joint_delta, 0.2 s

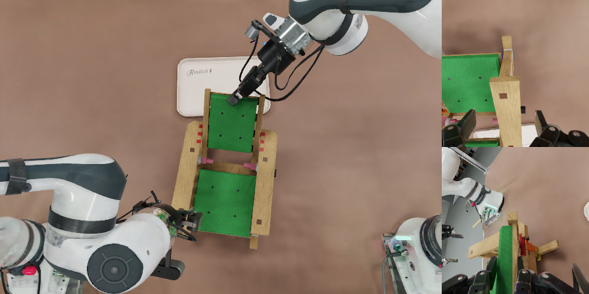R joints 11 13 28 -119 60 118 -62, 333 -14 265, -47 68 -56, 69 -11 -71, 26. L joints -72 -25 -21 -155 21 134 87, 68 131 236, 40 -8 -91, 20 98 0, 73. Camera -82 7 1034, 35 2 -94, -1 -100 -2

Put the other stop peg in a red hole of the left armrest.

R495523493517489481505474 L500500500500500500500501
